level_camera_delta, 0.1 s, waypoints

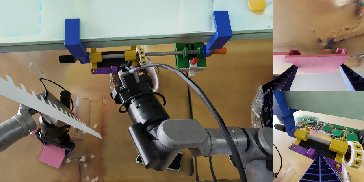R -48 601 220, -43 37 83, 89 0 46, 0. L -343 900 -31, -21 87 -45, 93 3 -37, 94. Camera 924, 0 97 24, 100 0 0

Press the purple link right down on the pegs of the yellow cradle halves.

R500502500499501500500 L502476510501501500459
